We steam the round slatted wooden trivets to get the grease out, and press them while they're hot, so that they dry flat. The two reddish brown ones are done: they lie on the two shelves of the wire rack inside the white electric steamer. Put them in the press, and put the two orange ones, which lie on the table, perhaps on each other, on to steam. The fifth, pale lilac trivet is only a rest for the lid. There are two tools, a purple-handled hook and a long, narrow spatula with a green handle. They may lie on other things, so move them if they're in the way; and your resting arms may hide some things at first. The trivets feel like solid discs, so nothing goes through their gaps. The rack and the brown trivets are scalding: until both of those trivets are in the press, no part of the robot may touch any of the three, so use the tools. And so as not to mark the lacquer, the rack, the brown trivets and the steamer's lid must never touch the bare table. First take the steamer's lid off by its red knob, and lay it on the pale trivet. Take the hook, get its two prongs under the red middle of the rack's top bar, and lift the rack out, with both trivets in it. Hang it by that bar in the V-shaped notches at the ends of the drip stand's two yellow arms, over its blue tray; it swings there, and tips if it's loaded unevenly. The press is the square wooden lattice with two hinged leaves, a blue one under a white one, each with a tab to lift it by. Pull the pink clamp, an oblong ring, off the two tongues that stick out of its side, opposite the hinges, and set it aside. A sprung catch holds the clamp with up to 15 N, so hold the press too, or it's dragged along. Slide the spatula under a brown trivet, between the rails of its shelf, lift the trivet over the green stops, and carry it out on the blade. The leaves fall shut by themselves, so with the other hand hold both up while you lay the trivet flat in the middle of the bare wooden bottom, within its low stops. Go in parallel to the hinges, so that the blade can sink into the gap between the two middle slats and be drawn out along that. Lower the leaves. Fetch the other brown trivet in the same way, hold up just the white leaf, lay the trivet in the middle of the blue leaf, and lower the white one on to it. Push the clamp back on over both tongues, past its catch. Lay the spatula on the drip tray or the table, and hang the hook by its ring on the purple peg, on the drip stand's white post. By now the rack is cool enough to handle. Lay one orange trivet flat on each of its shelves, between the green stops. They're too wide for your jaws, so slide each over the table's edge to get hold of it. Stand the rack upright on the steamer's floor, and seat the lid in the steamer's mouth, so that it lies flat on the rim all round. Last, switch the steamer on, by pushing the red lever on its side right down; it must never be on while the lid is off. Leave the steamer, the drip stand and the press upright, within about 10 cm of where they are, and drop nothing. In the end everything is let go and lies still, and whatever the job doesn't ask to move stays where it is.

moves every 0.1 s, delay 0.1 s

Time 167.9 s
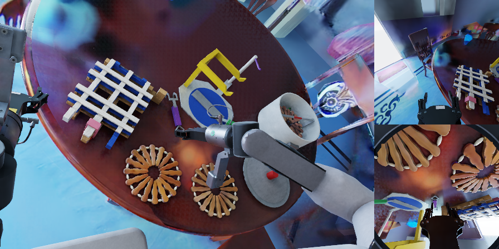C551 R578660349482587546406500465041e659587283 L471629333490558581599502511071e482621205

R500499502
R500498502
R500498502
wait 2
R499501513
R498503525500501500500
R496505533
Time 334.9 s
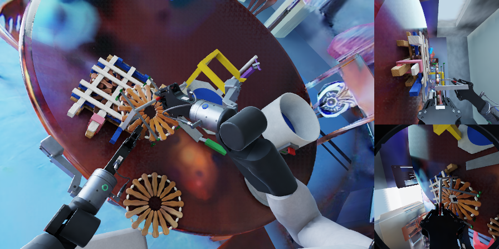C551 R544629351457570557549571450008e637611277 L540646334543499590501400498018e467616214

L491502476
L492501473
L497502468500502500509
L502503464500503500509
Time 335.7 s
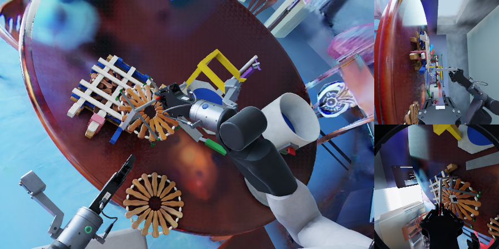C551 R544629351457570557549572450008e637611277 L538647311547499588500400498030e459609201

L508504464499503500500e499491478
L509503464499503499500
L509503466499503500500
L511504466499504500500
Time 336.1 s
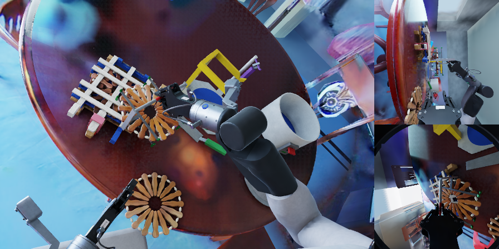C551 R544629351457570557549572450008e637611277 L540648297551499586500400499032e458605193

L513504465499504499500
L513504466499504500500
L513511469499504500500
L512517470500504499500e509501489
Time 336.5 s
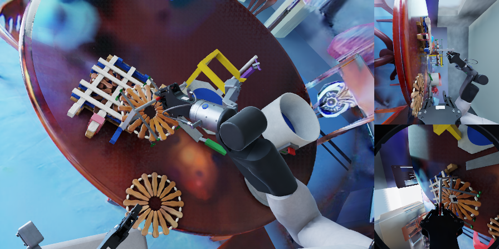C551 R544629351457570557549572450008e637611277 L545650284556499583500400499032e457602189

L509517479499503500500e509502491
L505523490499502500500
L503526496500503500500
L502527498
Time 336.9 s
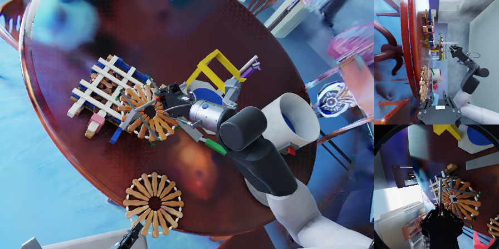C551 R544629351457570557549572450008e637611277 L548657277559499580499400499032e460604187

L502519499500502500500
L503515499
L501514500500502500500
L502512500
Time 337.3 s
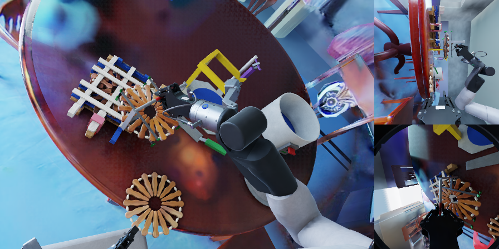C551 R544629351457570557549572450008e637611277 L549665276561499579500400500032e463607189

L501510501
L502508500
L501507500
L501507500500501500500
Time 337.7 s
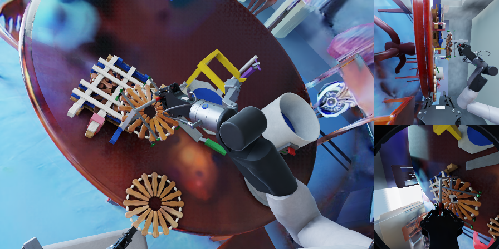C551 R544628351457570557549572450008e637611277 L549669276562500578500400500032e465609190

L501508500
L501505500
L502502500
hold
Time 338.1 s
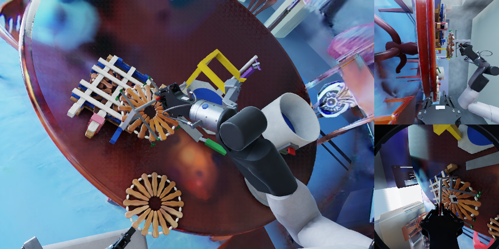C551 R544628351457570557549572450008e637611277 L549671276562500578500400500032e466610191

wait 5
L504500504
L507500508
L507500509
L504500505
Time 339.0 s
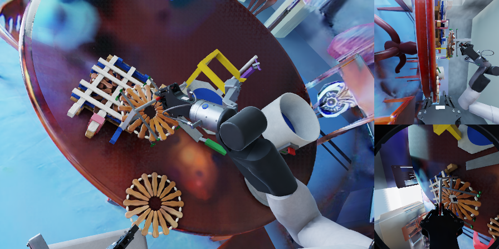C551 R544628351457570557549572450008e637611277 L551671278563499578500400500032e467611192

L503500504
L504500505
L504500506
L505500506
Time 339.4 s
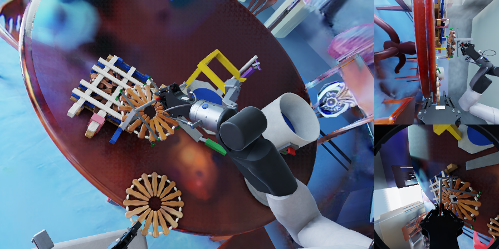C551 R544628351457570557549572450008e637611277 L552671280563499578500400500032e468612193

L505501506
L503500504
L500501501499501500468
L500501500499501500468
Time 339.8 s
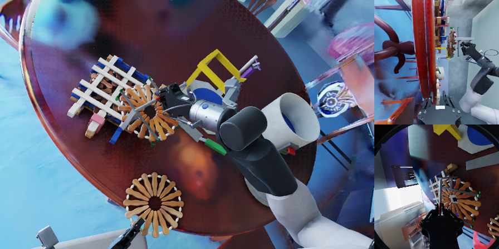C551 R544628351457570557549572450008e637611277 L554671282563499578499400500026e469613194

L499500501500500501480
hold
L499500500500500500495
L499500500500500500495
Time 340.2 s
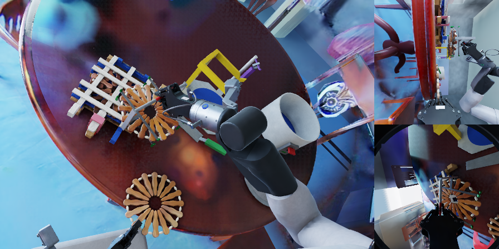C551 R544628351457570557549572450008e637611277 L554671282563500577500400500006e468613194

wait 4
L499492500
L499484500
L500470500
L500461501
L498455506
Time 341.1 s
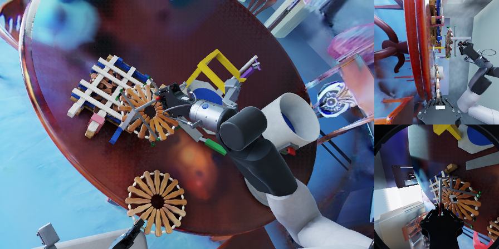C551 R544628351457570557549572450008e637611277 L554663282564501577501400501006e464609192

L496454511502499500495
L493453516e488487493
L493454518502499500495e489488495
L493462527502497500495
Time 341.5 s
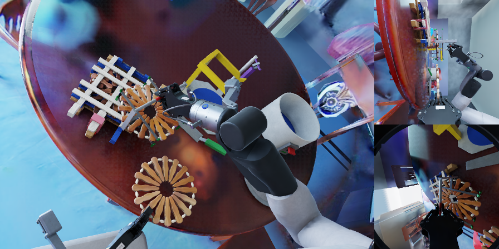C551 R544628351457570557549572450008e637611277 L552646287563500578501400500006e459604191

L495470533502496500495
L498481538502495500495
L500488539502495499495
R499505496 L497490533503495499495
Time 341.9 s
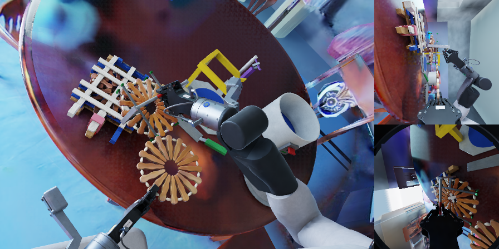C551 R544628352457569558549572451008e637611277 L552638299559500581502400499006e459606193

R500502499 L499496529501496500495
L500499534500496500495
L499496529501496500495
L497497526501496500495e516512507
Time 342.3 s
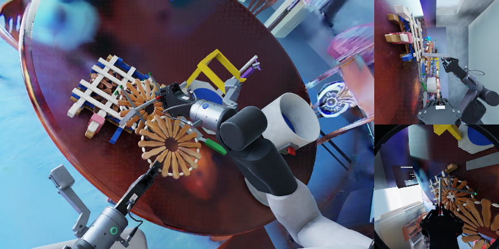C551 R544628352457569558549572450008e637611277 L551636311554499584502400498006e464612198

L495498526501495499495e517512506
L495498520501496499495
L495499516500496500495
L493499515500496500495
